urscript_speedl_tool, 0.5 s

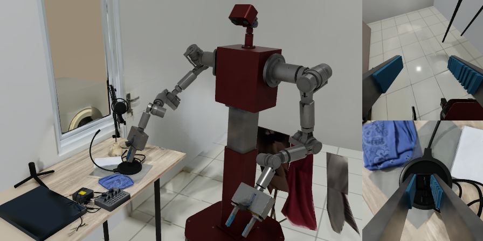R -280 785 1548, -37 91 -20, -48 -1 88, 24. L 213 804 1002, -54 70 -47, -63 4 78, 74. Base. Camera 855, 0 34 94, 100 0 0

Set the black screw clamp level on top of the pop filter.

speedl(in_tool([-0.013, 0.005, 0.029, -0.01, -0.01, 0.00]), a=5) # right
rq_move(255) # right
speedl(in_tool([0.000, 0.000, 0.000, 0.00, 0.00, 0.00]), a=5) # left
rq_move(0) # left
set_base([0.000, 0.000, 0.000])
